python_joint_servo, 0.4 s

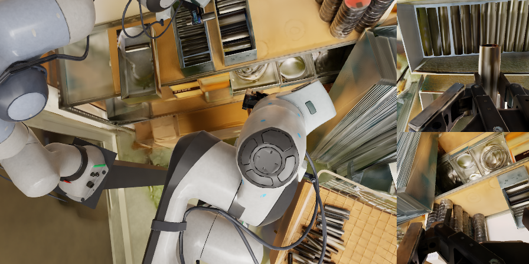R joints -1 -62 -9 -159 -5 126 -6, 352 -332 873, 47 1 -88, -3 100 -1, 87. L joints -28 24 4 -101 -3 128 40, 609 5 653, 4 -2 -100, 88 47 3, 26. Camera 162 -320 1505, 9 22 -97, 35 -92 -17
right.servo_j([-0.015, -1.085, -0.148, -2.778, -0.089, 2.199, -0.108])
right.gripper.move(0.087)
left.servo_j([-0.488, 0.422, 0.072, -1.757, -0.052, 2.241, 0.691])
left.gripper.move(0.026)

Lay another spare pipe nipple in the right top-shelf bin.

right.gripper.move(0.088)
left.servo_j([-0.536, 0.596, 0.086, -1.473, -0.012, 2.121, 0.602])
left.gripper.move(0.000)
